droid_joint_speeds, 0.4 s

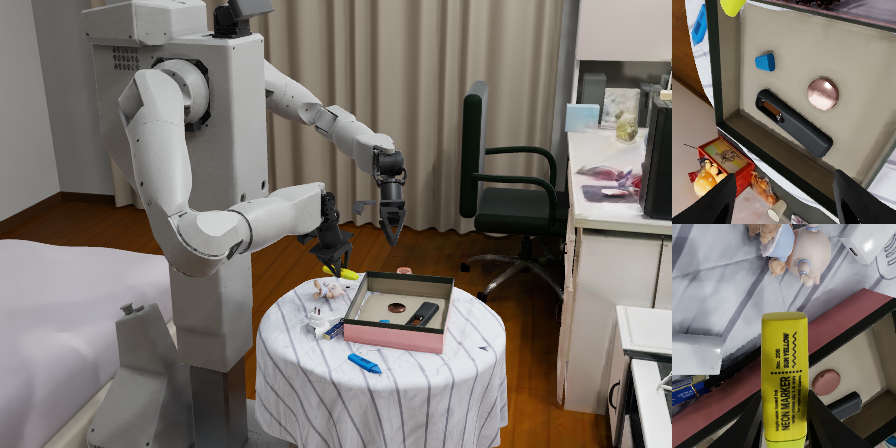R joints -50 -45 85 123 39 -12 67, 375 1 123, 16 29 -94, 35 88 33, 26. L joints 30 58 -52 -117 -36 -21 51, 480 114 182, 23 -55 -80, -24 77 -59, 59. Camera 981 -1647 888, -33 88 -34, 94 35 0

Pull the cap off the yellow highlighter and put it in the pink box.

[0.01, -0.17, -0.04, -0.14, 0.30, 0.77, -0.78, 1.00, -0.08, -0.11, -0.01, 0.16, -0.60, -0.54, -0.89, 0.34]
